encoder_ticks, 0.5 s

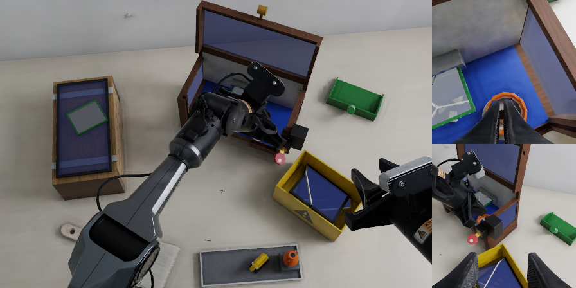R joints 15 45 -35 0 25 0, 262 -236 274, 85 22 -48, 24 -97 -1, 41. L joints -38 146 -133 -12 48 19, 471 -120 99, 36 -47 -81, -79 -61 -1, 4. Camera 4 33 950, 44 -6 -89, -13 -99 0
2213,2561,1650,2053,2333,2046,41,1621,3707,539,1911,2599,2259,4

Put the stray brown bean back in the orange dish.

2213,2561,1650,2053,2333,2046,42,1621,3719,562,1905,2568,2267,0
